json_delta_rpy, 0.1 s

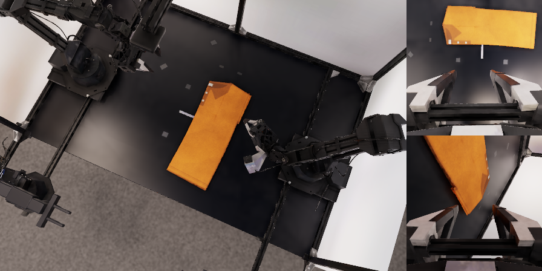R 22 -202 104, 39 74 -54, 21 50 84, 55. L 32 147 313, 5 -54 -84, -100 -5 -2, 55. Camera -354 -192 1281, 23 10 -97, 40 -91 0

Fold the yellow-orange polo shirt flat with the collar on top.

{"right": {"position": {"x": 7.9, "y": -4.1, "z": 7.8}, "rotation": {"roll": 0.0, "pitch": 5.6, "yaw": -6.2}, "grip": 0.93}, "left": {"position": {"x": 11.6, "y": -22.1, "z": -13.8}, "rotation": {"roll": 1.9, "pitch": 0.1, "yaw": 0.8}, "grip": 0.92}}
